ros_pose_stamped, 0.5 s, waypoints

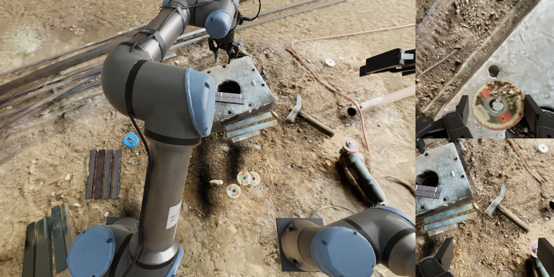R 375 -355 478, 46 1 -89, 3 -100 1, 88. L 751 -42 135, 0 -1 -100, -42 -91 1, 60. Camera 76 25 813, 38 0 -92, 1 -100 0
right_pose: {position: {x: 0.3750, y: -0.3549, z: 0.4783}, orientation: {x: -0.971, y: -0.014, z: -0.237, w: 0.000}}
right_gripper: {position: 0.0876}
left_pose: {position: {x: 0.7510, y: -0.0420, z: 0.1350}, orientation: {x: 0.977, y: -0.215, z: 0.001, w: 0.005}}
left_gripper: {position: 0.0605}

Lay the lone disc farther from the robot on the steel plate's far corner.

left_pose: {position: {x: 0.7713, y: -0.1145, z: 0.0918}, orientation: {x: 0.977, y: -0.215, z: 0.000, w: 0.004}}
left_gripper: {position: 0.0500}
